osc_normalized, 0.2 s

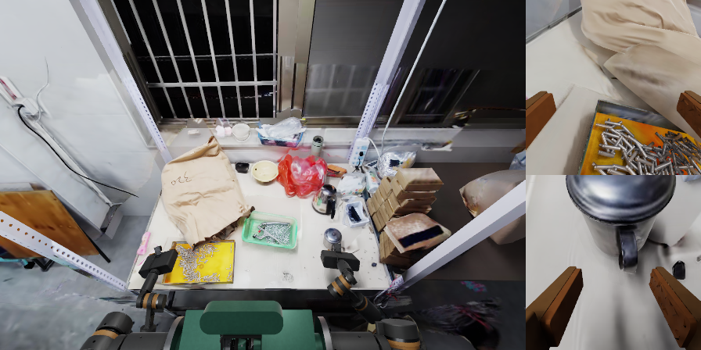R 397 -359 90, 64 -7 -77, -12 -99 -1, 39. L 428 431 100, 93 1 -38, 12 -96 27, 72. Camera -41 -54 1179, 64 2 -76, 0 -100 -3

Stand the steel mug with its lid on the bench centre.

[0.088, -0.032, -0.110, -0.009, 0.009, 0.176, 0.17, 0.000, 0.000, 0.000, 0.000, 0.000, 0.000, -1.00]
